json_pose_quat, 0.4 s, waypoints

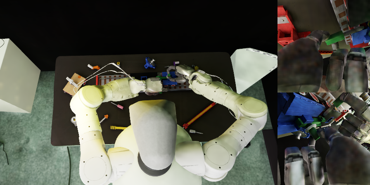R 501 -146 112, 4 75 -66, -100 4 -1, 12, tips -28 -87 195, -25 -103 195, -15 -76 100, 4 -80 92, 22 -87 79. L 414 -93 76, 7 -35 -94, 26 -90 35, 15, tips -31 92 191, -30 114 191, -12 79 97, 5 80 91, 24 86 80. Camera 3 52 1301, 32 -1 -95, -7 -100 -1
{"right": {"position": [0.501, -0.146, 0.112], "rotation": [0.300, -0.631, 0.657, 0.284], "gripper": 0.012, "thumb": [-0.028, -0.087, 0.195], "index": [-0.025, -0.103, 0.195], "middle": [-0.015, -0.076, 0.100], "ring": [0.004, -0.080, 0.092], "little": [0.022, -0.087, 0.079]}, "left": {"position": [0.414, -0.093, 0.076], "rotation": [0.179, 0.974, 0.137, 0.013], "gripper": 0.015, "thumb": [-0.031, 0.092, 0.191], "index": [-0.030, 0.114, 0.191], "middle": [-0.012, 0.079, 0.097], "ring": [0.005, 0.080, 0.091], "little": [0.024, 0.086, 0.080]}}

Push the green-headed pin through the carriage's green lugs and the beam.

{"right": {"rotation": [0.300, -0.630, 0.657, 0.285], "gripper": 0.000, "thumb": [-0.028, -0.086, 0.195], "index": [-0.026, -0.104, 0.195]}, "left": {"position": [0.420, -0.093, 0.076], "rotation": [0.180, 0.974, 0.137, 0.013], "gripper": 0.000, "index": [-0.030, 0.115, 0.191]}}
